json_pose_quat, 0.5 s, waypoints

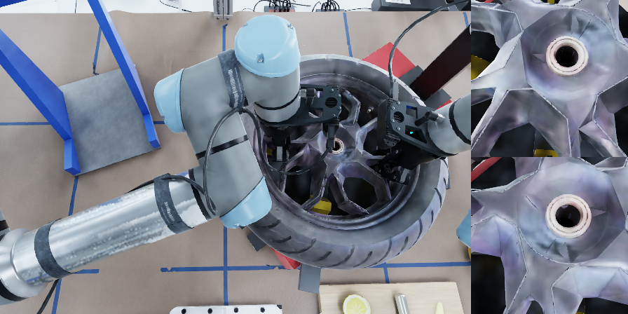R 410 -324 188, 6 21 -98, 97 -25 0, 24. L 447 -134 195, -4 -22 -98, -99 13 2, 24. Camera 211 -19 794, 33 -2 -94, -3 -100 1
{"right": {"position": [0.410, -0.324, 0.188], "rotation": [0.068, -0.785, -0.609, -0.088], "gripper": 0.024}, "left": {"position": [0.447, -0.134, 0.195], "rotation": [0.088, 0.656, -0.746, 0.068], "gripper": 0.024}}

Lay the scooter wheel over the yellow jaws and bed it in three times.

{"right": {"position": [0.409, -0.327, 0.196], "rotation": [0.065, -0.788, -0.607, -0.086]}, "left": {"position": [0.447, -0.133, 0.199], "rotation": [0.086, 0.653, -0.749, 0.070]}}
